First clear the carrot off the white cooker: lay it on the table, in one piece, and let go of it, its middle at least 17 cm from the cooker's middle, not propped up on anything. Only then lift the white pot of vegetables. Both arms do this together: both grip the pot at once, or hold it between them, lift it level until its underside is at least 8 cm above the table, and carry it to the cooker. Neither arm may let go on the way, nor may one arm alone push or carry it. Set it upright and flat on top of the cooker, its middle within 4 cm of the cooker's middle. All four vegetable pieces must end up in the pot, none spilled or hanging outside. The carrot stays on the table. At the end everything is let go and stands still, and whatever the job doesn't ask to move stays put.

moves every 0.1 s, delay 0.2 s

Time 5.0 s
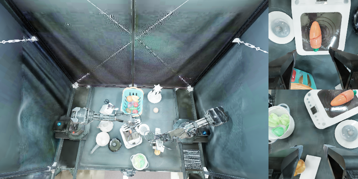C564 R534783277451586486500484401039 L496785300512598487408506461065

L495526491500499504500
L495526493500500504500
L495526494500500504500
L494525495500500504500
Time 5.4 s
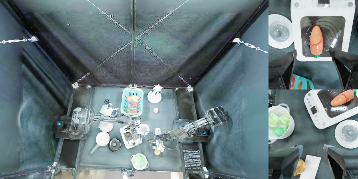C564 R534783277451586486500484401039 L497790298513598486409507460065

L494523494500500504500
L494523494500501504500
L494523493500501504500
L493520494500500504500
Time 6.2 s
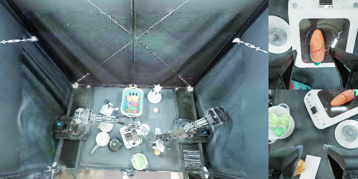C564 R534783277451586486500484401039 L497796297513598486409506460065

L493514496500501504500
L494510496
L496506497
L498503499
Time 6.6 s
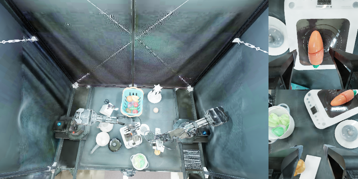C564 R534783277451586486500484401039 L496798296510598486408504460065

hold
hold
hold
hold
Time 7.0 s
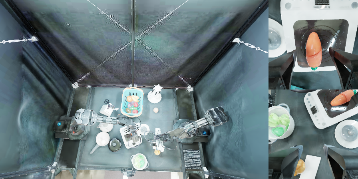C564 R534783277451586486500484401039 L496799296510599486408503461065

L500500500500500500494
L500500500500500500494
L500500500500500500487
L500500500500500500487
L500500501500499500487
L500501501500499500487
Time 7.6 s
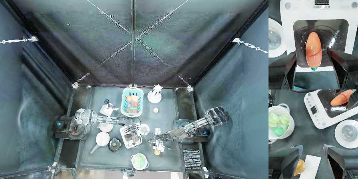C564 R534783277451586486500484401039 L496799296510599486408503461053

L500499500500500500487
L500499500500500500487
L501499500500500499487
L501499500500500499487
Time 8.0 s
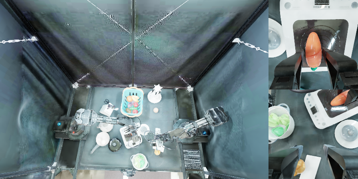C564 R534783277451586486500484401039 L495799296509599486408503460035

L500500500500500500487
L500499500500500500487
L500500500500500500494
L500500500500500500494
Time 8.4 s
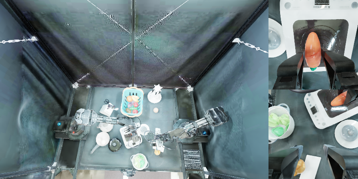C564 R534783277451586486500484401039 L495799296509599486408503460031

L496484491500499500494
L493468482500498500504
L490468470500495499500
L489473462500492497500
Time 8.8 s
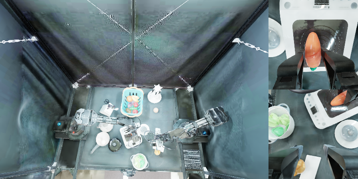C564 R534783277451586486500484401039 L494797294508599486409501458031

L488482458500491497500
L491487471501494498500
L492489472501492498500
L490491470500487498500
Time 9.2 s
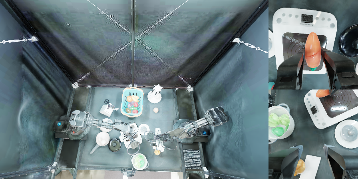C564 R534783277451586486500484401039 L490792281509599488414502449031

L489491469500486498500
L488491464500486497500
L488492463500485498500
L491492469500488497500
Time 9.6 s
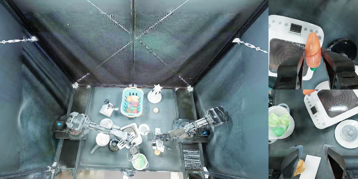C564 R534783277451586486500484401039 L486792272511599490423502436031

L490493467500488497500
L489494466500486497500
L489493464500487497500
L488501465500490498500
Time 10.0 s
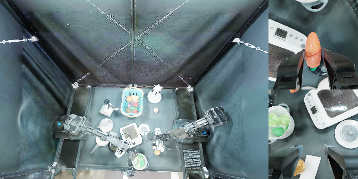C564 R534783277451586486500484401039 L482792260513599493437503423031

L490509466500491498500
L491514469500492498500
L493515478501495499500
L497518488
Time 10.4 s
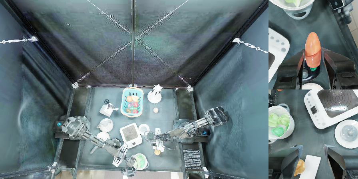C564 R534783277451586486500484401039 L478793248515599495449503414031

L500520495
L500521498
L501518498
L500515498501499499500
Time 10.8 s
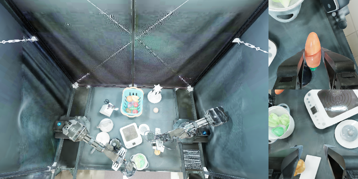C564 R534783277451586486500484401039 L477799243516599496452504412031

L499511498
L500509498
L500510498
L500510499
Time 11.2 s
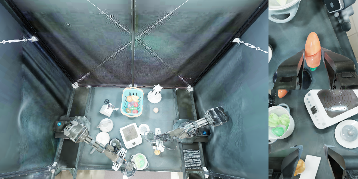C564 R534783277451586486500484401039 L476803243516599496453504412031

L501509499
L501507500
L500505499
L500504499500501500516
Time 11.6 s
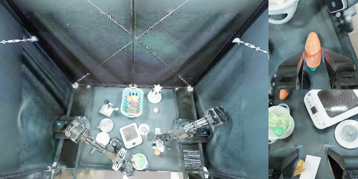C564 R534783277451586486500484401039 L476806243516599496453504412031

L500503500500501500516
L500502499500501500511
L501502500
L501502500
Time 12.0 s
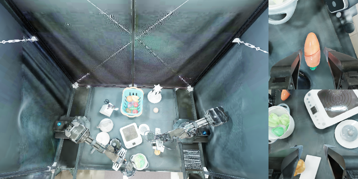C564 R534783277451586486500484401039 L476807243516599496454504412045

L501501501
hold
hold
hold
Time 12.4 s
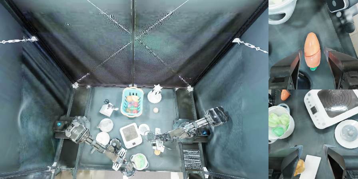C564 R534783277451586486500484401039 L476807243516599496453504412045

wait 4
R495501495500499500500 L500485500499500497500
R489502489 L501471500497500495500
R484501484500497500500 L501456498495499492500
R483501482 L506450496496496490500
R482502482 L511450495498494489500
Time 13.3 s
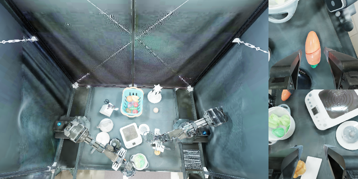C564 R533783276452586486500484401039 L476804243519598495453505412045

R482502482500498501500 L512453493500493489500
R482502482 L524458486500491487494
R483502482 L534466483501490487494
R484502484499498501500 L535473484501490488500
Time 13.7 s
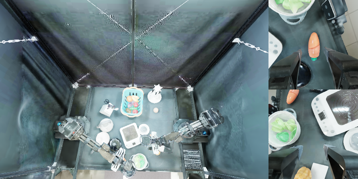C564 R527785271452586485502484401039 L479791242529596497460509409045

R485502483 L536485483502489489493
R484503484 L539491481502487489494
R486502485 L534493483502489491500
R486503485 L534495484501489490495
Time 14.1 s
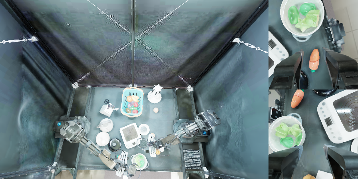C564 R521786266452586484504484401039 L491784237542591503474515405036

R486503485 L535496484501488489495
R487504486 L533495484500489489500
R489503488 L528495485500492491500
R491503490 L524496488499494492500
